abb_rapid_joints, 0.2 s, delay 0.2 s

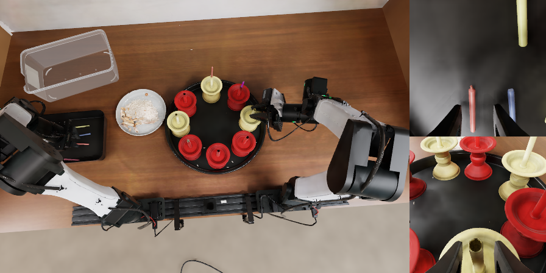R joints -14 91 41 -31 -63 -78, 279 -164 110, 29 85 -44, 94 -33 -2, 27. L joints 42 114 72 -54 5 -41, 249 458 23, -1 -14 -99, 100 -9 0, 24. Camera -8 11 812, 29 -1 -96, -7 -100 -1
T_ROB_R: MoveAbsJ [-13.7,90.6,40.5,-30.7,-62.8,-78.5], vmax, fine, tool0;
T_ROB_R: g_MoveTo 27.2;
T_ROB_L: MoveAbsJ [41.8,113.9,72.1,-53.9,5.2,-41.4], vmax, fine, tool0;
T_ROB_L: g_MoveTo 23.8;

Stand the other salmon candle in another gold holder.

T_ROB_R: MoveAbsJ [-13.4,90.2,40.5,-30.7,-62.8,-77.9], vmax, fine, tool0;
T_ROB_R: g_MoveTo 28.1;
T_ROB_L: MoveAbsJ [41.8,114.8,71.8,-53.8,5.2,-41.0], vmax, fine, tool0;
